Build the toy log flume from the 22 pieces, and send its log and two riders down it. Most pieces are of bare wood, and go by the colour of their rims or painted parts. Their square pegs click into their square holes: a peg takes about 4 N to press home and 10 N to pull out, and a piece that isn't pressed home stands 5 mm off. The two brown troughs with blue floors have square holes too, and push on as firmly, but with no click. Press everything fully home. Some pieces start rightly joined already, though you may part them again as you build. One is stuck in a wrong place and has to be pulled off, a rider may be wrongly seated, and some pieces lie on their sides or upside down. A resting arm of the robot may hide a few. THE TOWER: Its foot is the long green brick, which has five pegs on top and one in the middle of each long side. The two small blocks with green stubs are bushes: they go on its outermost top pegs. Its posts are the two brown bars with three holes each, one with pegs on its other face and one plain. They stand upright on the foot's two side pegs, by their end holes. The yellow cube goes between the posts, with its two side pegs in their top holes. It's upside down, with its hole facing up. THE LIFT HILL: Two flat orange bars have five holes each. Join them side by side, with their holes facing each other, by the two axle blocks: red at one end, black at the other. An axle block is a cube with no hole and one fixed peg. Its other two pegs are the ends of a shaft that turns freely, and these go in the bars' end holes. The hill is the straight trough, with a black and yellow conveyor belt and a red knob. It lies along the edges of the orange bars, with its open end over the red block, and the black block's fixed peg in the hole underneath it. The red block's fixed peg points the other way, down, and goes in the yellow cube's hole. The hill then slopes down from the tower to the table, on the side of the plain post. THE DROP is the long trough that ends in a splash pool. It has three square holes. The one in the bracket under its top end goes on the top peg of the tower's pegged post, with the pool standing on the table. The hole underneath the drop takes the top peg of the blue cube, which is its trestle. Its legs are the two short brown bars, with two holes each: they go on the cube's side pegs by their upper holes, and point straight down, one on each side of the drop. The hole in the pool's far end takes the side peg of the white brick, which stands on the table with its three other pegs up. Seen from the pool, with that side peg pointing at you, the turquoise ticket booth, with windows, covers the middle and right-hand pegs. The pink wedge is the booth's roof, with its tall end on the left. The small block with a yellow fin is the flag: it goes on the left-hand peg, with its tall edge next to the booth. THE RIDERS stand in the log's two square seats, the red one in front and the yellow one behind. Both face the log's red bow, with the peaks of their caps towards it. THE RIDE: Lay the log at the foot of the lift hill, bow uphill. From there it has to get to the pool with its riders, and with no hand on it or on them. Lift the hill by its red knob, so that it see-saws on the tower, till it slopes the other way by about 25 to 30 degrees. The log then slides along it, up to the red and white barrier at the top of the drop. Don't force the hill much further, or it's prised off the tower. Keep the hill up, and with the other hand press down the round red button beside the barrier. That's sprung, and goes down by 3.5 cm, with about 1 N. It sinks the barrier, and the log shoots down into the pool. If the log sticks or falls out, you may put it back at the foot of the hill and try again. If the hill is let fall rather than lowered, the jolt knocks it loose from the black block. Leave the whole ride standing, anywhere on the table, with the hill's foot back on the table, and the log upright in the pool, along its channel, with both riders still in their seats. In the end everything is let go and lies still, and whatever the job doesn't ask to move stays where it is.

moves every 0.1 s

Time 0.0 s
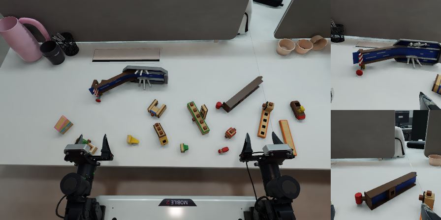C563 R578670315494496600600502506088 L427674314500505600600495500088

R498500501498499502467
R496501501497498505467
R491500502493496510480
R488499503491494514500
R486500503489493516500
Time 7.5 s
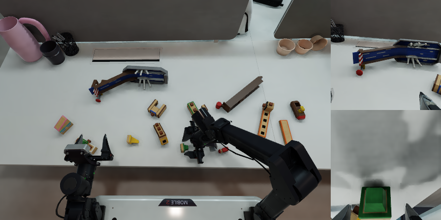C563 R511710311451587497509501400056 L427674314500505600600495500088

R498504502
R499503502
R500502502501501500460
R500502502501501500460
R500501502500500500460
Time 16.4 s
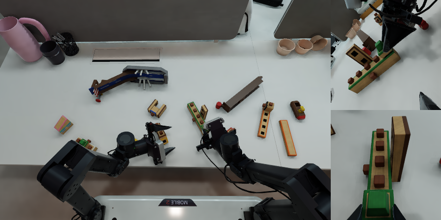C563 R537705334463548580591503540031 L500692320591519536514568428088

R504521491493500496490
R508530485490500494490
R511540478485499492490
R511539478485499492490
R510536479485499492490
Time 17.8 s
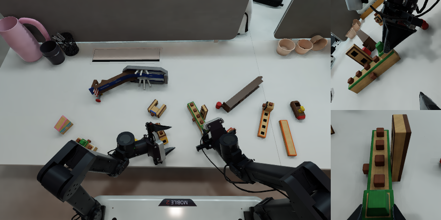C563 R537705334464548580591502540031 L500692320591519536514568428088

hold
hold
R500500500500500500519
R499500500500500500519
R499499500501500501517
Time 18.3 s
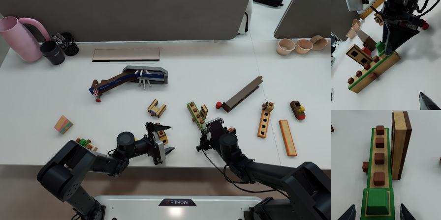C563 R537706333464549579591502540047 L500692320591519536514568428088

R499498501
R500495498
R502492494
R506485484500500500506
R510482477499500500506
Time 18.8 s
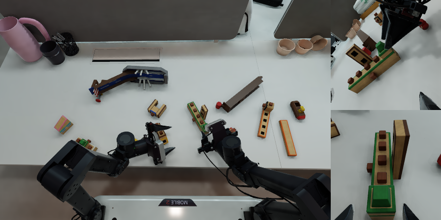C563 R538701330462547580591503541053 L500692320591519536514568428088

R506479486498497495500
R502478498496495490500
R497482510495491485500
R495490515495489482500
R494498516494486481500
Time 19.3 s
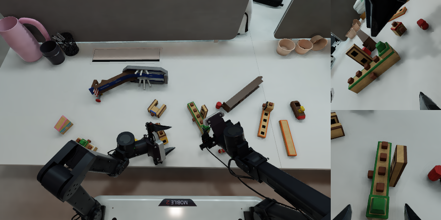C563 R537692333463557573586490551054 L500692320591519536514568428088

R495498516494485481500
R496496516494484482500
R496497515494484483500
R497498514493483484500 L501492501500500500468
R498498513493482485500 L502483502500500500468
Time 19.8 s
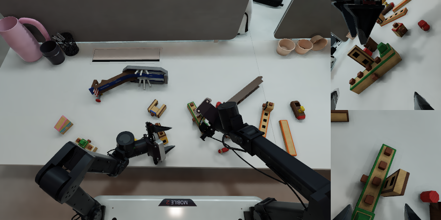C563 R535689341464573559567476570054 L500689320592518536515568428069

R499498513493481486500 L504477510499500504479
R499498512493481487500 L506477517498499509495
R500499511493480488500 L507491526498499516500
R501499510492480489500 L506508531498498522500
R502499509492479491500 L503520530497500525500
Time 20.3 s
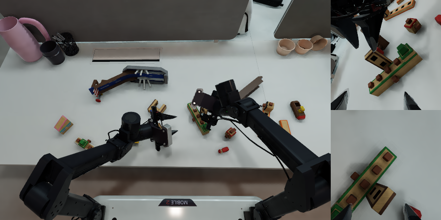C563 R535687349465584540540475588054 L504680331587533536502571429056

R503499507492478492500 L501523527497501525500
R504499505492477494500 L499524522497503524500
R504499504491477495500 L497523519498504524500
R505498503491477497500 L494522514497506524500
R506498501491477498500 L492521512497507524500
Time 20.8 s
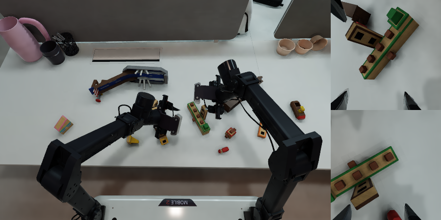C563 R537686355462591518507483598054 L506687341573562530473565429056

R507499498491477500500 L490519507496509523500
R507499496491476502500 L488518505496510522500
R507500494491477505500 L486515501495511521500
R508500493492477506500 L484514499494512521500
R507503492492480507500 L482511495493513521500
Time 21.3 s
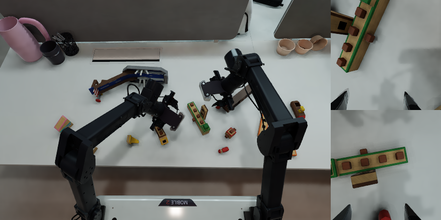C563 R541686356457590497478493597054 L504692345556581517447551432056

R506505491492482507500 L480509492493514520500
R502508491493489506500 L478507489492514519500
R499509492495494504500 L477505488492515518500
R496509493496497502500 L478503487492514515500
R495511494496498501500 L480502487492512513500
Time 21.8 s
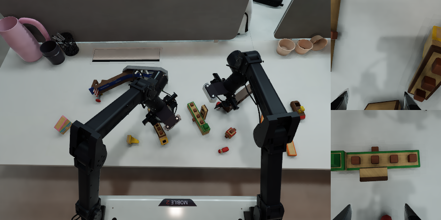C563 R542690355453587483464498593054 L497693342534594498422527443056

R494512494496498501500 L482501487492510511500
R493511495497498501500 L483500487492510511500
R493510495497498501500 L483500487492510510500
R493510495497498501500 L483499487493510509500
R494507495497499501500 L483500487492510509500
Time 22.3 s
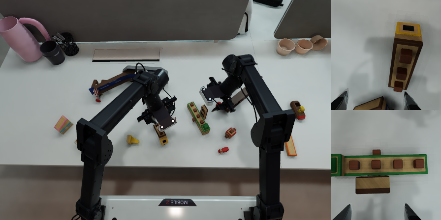C563 R540696354454587480461500592054 L492692339521597486412513454056

R496504495 L484500487492509509500
R497501496 L485504486493508508500
R498500496 L488505487494507506500
R498499496 L491505490495505505500
R498499496 L493507492496502504500
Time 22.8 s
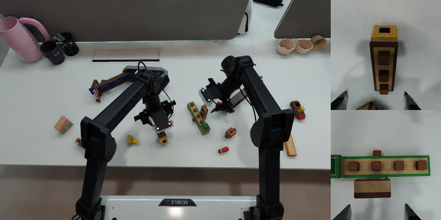C563 R540697354454587480461501592054 L489694336513597479407504462056

R498498496 L495507493497501503500
R498498496 L496507494
R499499497 L496505495
R499499498 L496504496
L496501496
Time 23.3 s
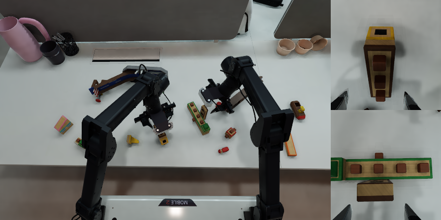C563 R539697353453586478461502592054 L488697335512597478407503462056

L496500496
L496499496
L496498497
L496498496
L496498496
L496498497
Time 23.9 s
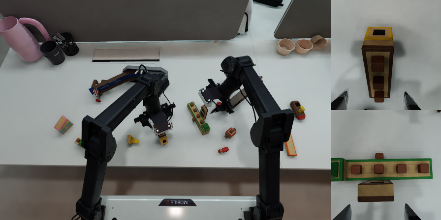C563 R539697353453586478461502592054 L488697335511597477407502463056

L497499498
L499499499
hold
hold
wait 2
R499502500 L500503500
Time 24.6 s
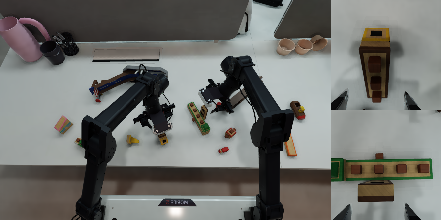C563 R539697353453586478461502592054 L487697335510597477407501463056

R498503499 L501505499
R496506499 L501509499
R494508499 L502512500501500499500
R494510500 L502513499
R494510500 L503512499
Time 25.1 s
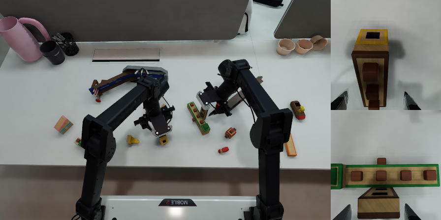C563 R537700351454586477460503592054 L487701334510597476407501463056

R494510500 L503511499
R495509501 L503510499
R496506502 L503507499
R497505502 L503506499
R497506501 L503506499
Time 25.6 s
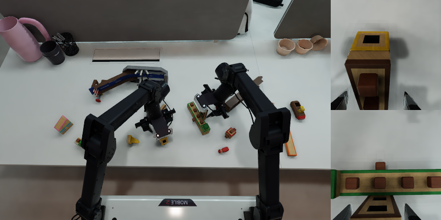C563 R535704350454586478460502592054 L488705333510597477407501463056

R497507500 L503507499
R497504501 L502505499
R497503502 L502505499
R498503501 L502505499
R499503501 L502503499
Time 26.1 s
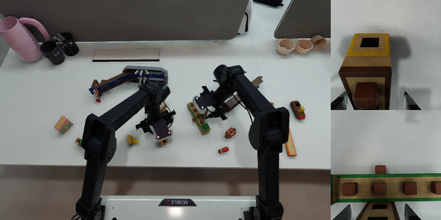C563 R534706350454586478460502592054 L488708332510597477407501464056

R499501502 L502502499
R499500502500501500460 L502501500501499500460
R500500502500501500460 L502500500501499500460
R500500502500500500460 L501500500501499500460
R500501502500500500470 L500500500500499500470
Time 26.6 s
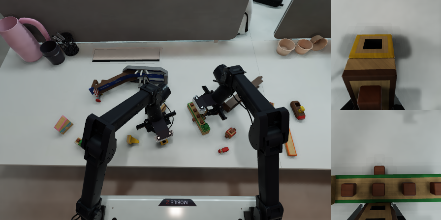C563 R534705350453586478461502592031 L488708332510597478407502463031

R500501501500500500470 L500500500500500500470
R500502500500500500470 L501500500500500500470
hold
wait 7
R500495500 L500495500
R500491500 L500490500
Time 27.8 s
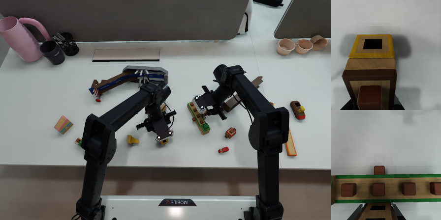C563 R534705351453586478461502592031 L489707333511597478407502463031

R500491500 L499479498500499500490
R500495500 L497469495501498499490
R500497500 L491466487503493497490
R500497500 L486469480504488496490
R500498499 L490481485502490496490
